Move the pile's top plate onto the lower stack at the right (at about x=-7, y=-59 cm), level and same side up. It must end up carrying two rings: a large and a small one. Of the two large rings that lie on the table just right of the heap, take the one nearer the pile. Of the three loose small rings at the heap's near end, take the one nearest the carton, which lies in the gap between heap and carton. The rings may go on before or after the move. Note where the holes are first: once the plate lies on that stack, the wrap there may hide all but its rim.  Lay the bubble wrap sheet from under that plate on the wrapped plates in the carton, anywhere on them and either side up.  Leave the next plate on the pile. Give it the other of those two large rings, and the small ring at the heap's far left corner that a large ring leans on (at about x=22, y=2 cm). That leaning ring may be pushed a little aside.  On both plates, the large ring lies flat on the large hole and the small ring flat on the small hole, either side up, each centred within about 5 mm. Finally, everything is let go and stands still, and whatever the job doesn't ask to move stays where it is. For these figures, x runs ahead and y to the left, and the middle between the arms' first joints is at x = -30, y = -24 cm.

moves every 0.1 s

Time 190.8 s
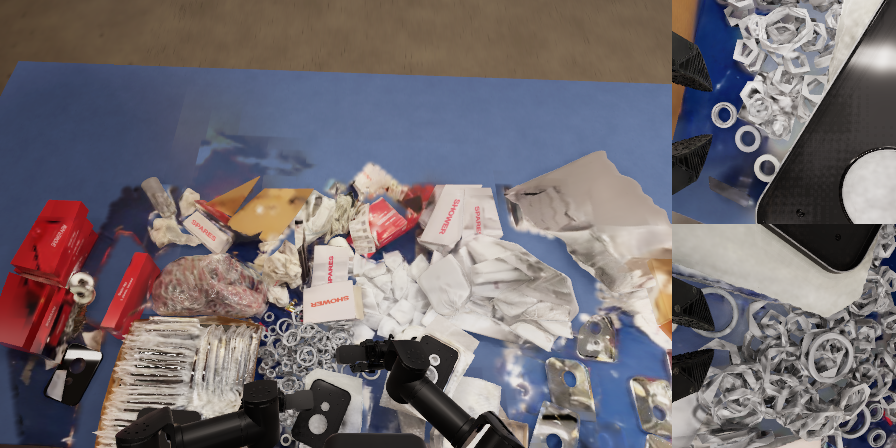C561 R515872339463592514495483598019e582777265 L453872298491600499513500401042e408764262

R499508501500498500500e499495509 L500508499
R500507500e500495509 L501507499
R502505503 L501506500
R502506501 L501506499
R500506501 L500506499
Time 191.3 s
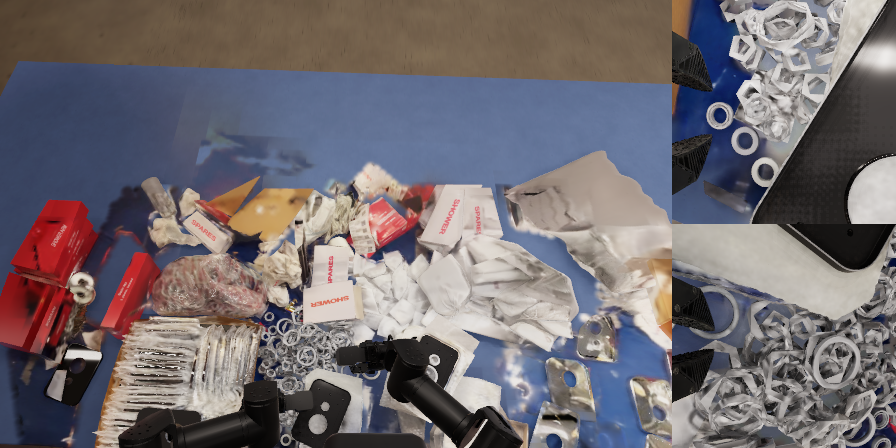C561 R515875339463592513493483598019e581776267 L453876298491600499513500401042e409765262

R499506500 L501507499
R499503500 L501505499e503505495
L501502499
Re501497505 L501501498
Re501497505
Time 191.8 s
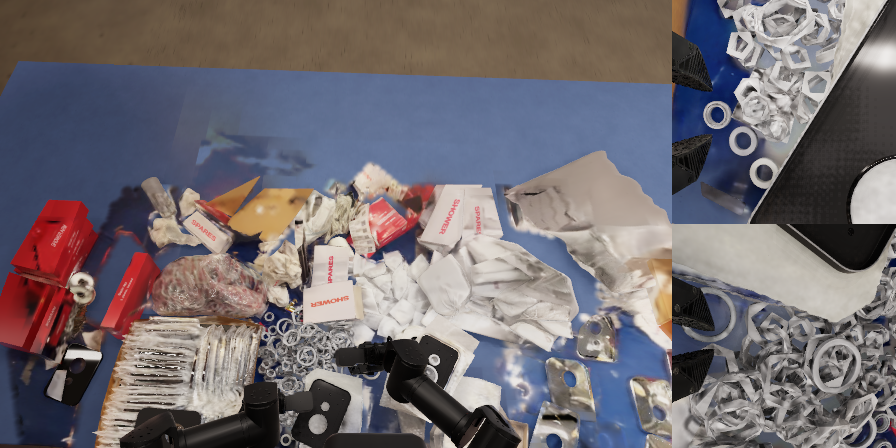C561 R514876339463592513493483598019e581776267 L453877298491600499513500401042e410766261

R502500502
R500500501
hold
hold
R499504500 L501505499
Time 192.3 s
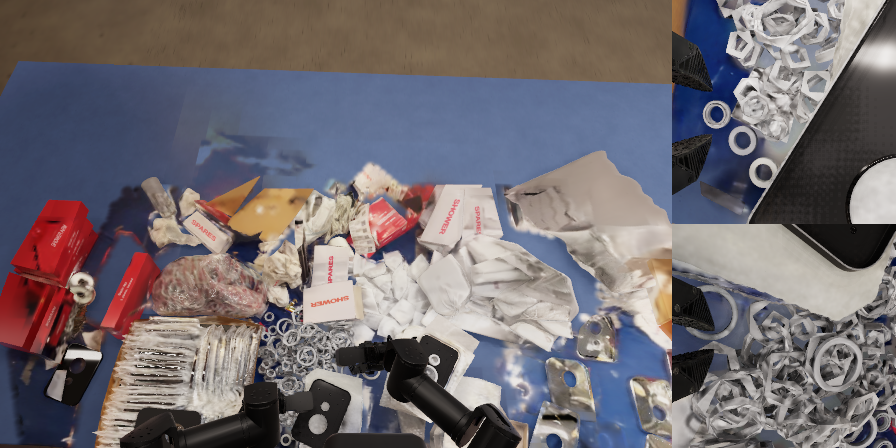C561 R514877339463592513493483598019e581776268 L453877298491600499513500401042e410766261

R499507501 L501509499
R498508500 L500509498
R498504500 L500505499
R499504499 L500504499
R498504500 L500505500
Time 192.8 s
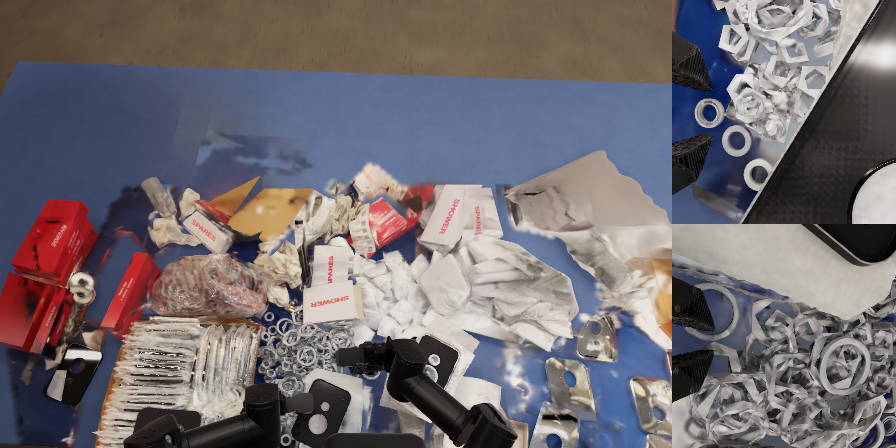C561 R515880340463592513493483598019e579775269 L453881298491600499513500401042e411767260

R499506499e497496507 L499506499
R498504500e499496507 L500504499
R502504502 L500504499
R501504501 L500505500
R499503499 L499503500
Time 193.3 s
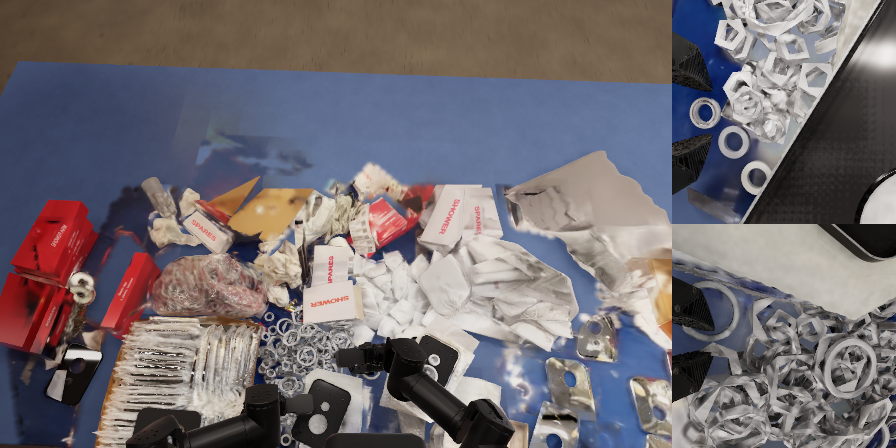C561 R514882340463592514493483598019e578775271 L453883298491600499513500401042e412768260

R499501499
hold
R500501498
R500501498
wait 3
R500501499499500499481 L500500500500500500480
R500501499499500499481 L500500500500500500480
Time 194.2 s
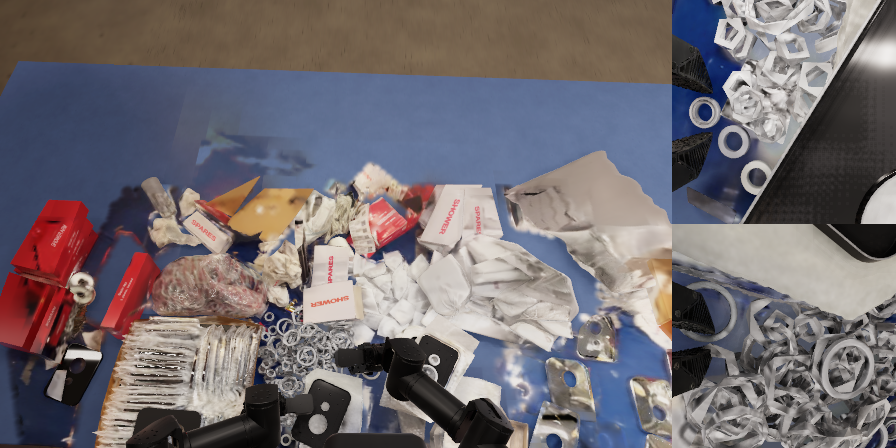C561 R514882340463592513493483598009e578774271 L453883297491600499513500401034e412768260

R501501500500500500487 L500500500500500500484
R502501500500500500495 L500500500500500500492
R502501500500500500495 L500500500500500500492
R502501500500501500495 L500500500500500500492
R502499501 L501495500
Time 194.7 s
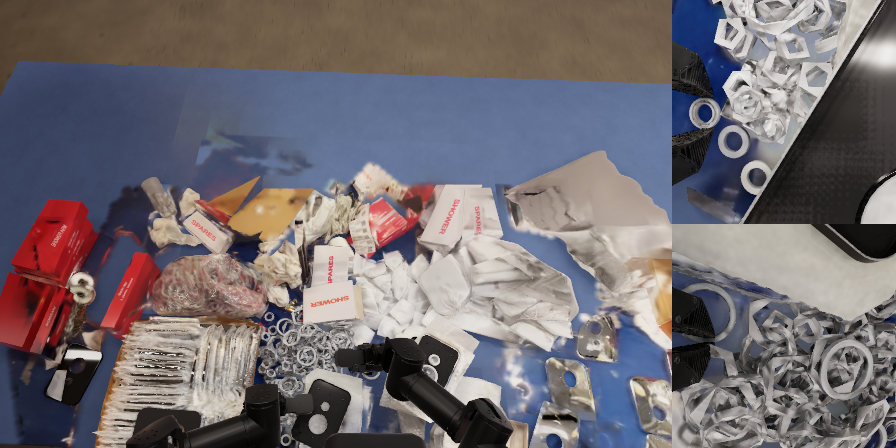C561 R514882340463592513493483598005e578774271 L453883297491600498513500401030e411768260

R501497501 L501490500
R501495501 L501479501500505500490
R499493502 L502470501500510501490
R497492503 L503465503501513501490
R497492503 L505463503501514500490
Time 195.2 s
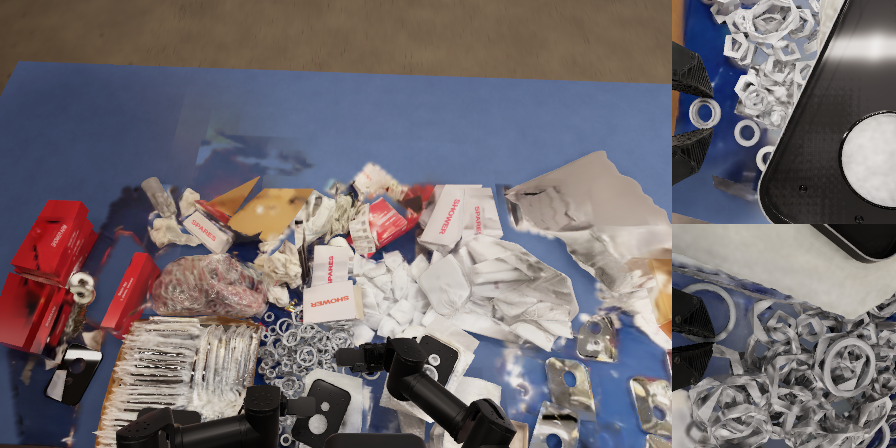C561 R515880340464592513494484599005e579774271 L455870297491600500499500400030e407762264

R497492503 L504463502500513500490
R497490503e506495506 L507464503500514500490
R497488504e507495507 L510464504501516500490
R497488506 L509471503501513500490
R496484506 L514474504500514500490
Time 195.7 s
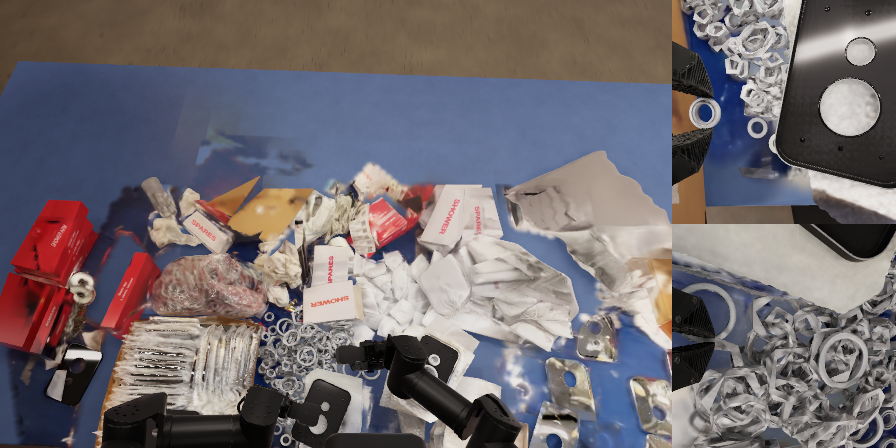C561 R515877340464592513494484599005e582773272 L459854298491600502475499403030e402752270

R496481505 L520474505500518500490
R497485505 L515482505501512500490e501495508
R497482506 L519488504501512500490e505500509
R497477506 L528489502499517500490
R496474508 L536492506500519500490
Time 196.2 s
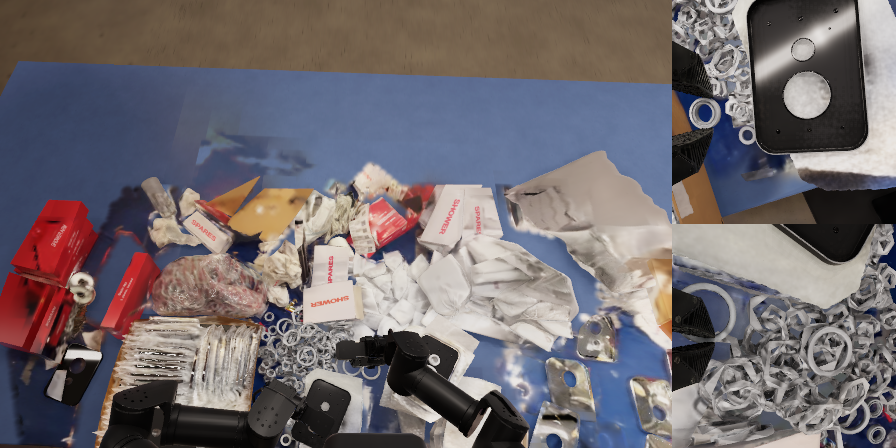C561 R515869341464592512494484599005e586772272 L470846299492600504449499414030e406750277

R497475508 L536496509501516500490
R498481506 L527500506500511500490
R497482506 L527502507500509500490
R498482505 L531504507500510500490
R497481506 L534504506500510500490
